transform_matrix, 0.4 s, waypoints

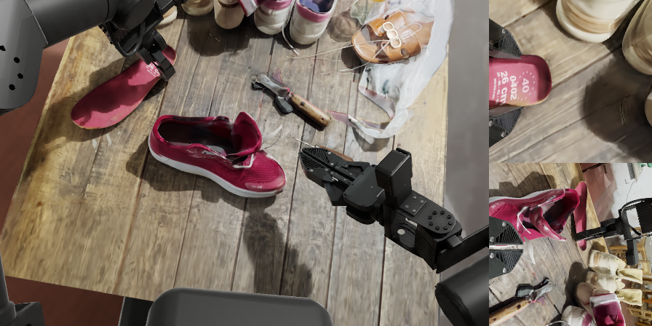R 380 -105 156, 49 70 -52, 81 -59 -4, 6. L 570 224 10, 15 -6 -99, -54 -84 -3, 60. Camera 144 30 859, 28 -4 -96, 16 -98 8
right matrix: 0.334 0.806 0.489 0.380 0.400 -0.591 0.700 -0.105 0.853 -0.038 -0.520 0.156; gripper: 0.006
left matrix: 0.827 -0.542 0.151 0.570 -0.540 -0.840 -0.056 0.224 0.157 -0.035 -0.987 0.010; gripper: 0.060

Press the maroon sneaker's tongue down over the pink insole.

right matrix: 0.316 0.861 0.398 0.378 0.454 -0.506 0.733 -0.073 0.833 -0.051 -0.551 0.145; gripper: 0.000
left matrix: 0.829 -0.541 0.143 0.569 -0.539 -0.840 -0.051 0.227 0.148 -0.034 -0.988 0.025; gripper: 0.019
